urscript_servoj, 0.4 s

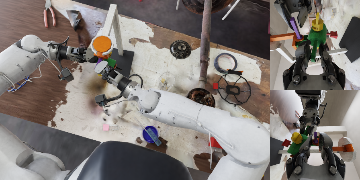R joints -146 81 144 -103 -67 33 10, 416 212 265, 35 94 1, 1 -2 100, 19. L joints 148 28 -131 -74 79 25 74, 467 255 226, 14 -98 -17, 2 17 -98, 21. Camera 203 4 833, 27 7 -96, 26 -97 0
servoj([-2.5436, 1.4193, 2.5148, -1.8022, -1.1736, 0.5802, 0.1738]) # right
rq_move(215) # right
servoj([2.5780, 0.4892, -2.2857, -1.2933, 1.3828, 0.4312, 1.2972]) # left
rq_move(210) # left

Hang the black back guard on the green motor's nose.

servoj([-2.5212, 1.3719, 2.4944, -1.8622, -1.1898, 0.5971, 0.1737]) # right
servoj([2.5773, 0.4678, -2.2831, -1.2469, 1.3717, 0.4200, 1.3615]) # left
